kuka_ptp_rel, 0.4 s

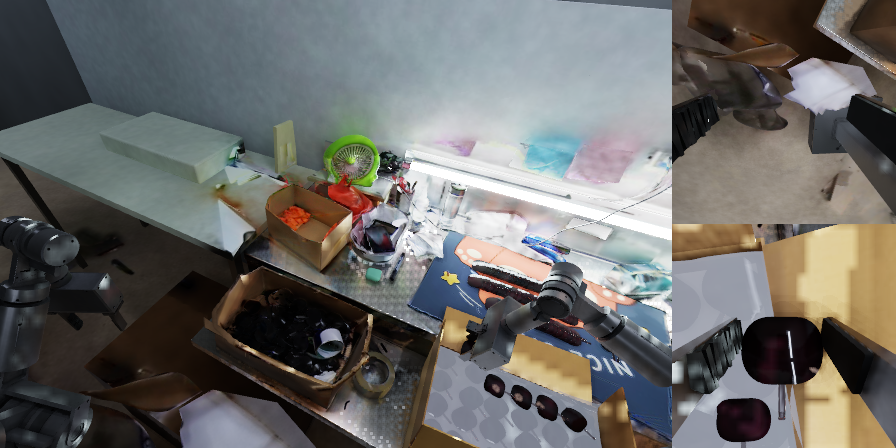R joints 130 -36 -131 -101 58 88 -8, 489 -389 37, 22 21 -95, 82 -56 6, 57. L joints 56 73 -86 -107 -15 140 -21, 483 526 146, 3 -2 -100, -2 -100 1, 96. Torso joints 374. Base. Camera 57 0 832, 76 -3 -65, -1 -100 3

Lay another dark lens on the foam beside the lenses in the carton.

R: PTP_REL {A1 -0.61, A2 1.94, A3 -4.55, A4 -5.19, A5 3.24, A6 -1.28, A7 6.40}
R: GRIP(52.2)
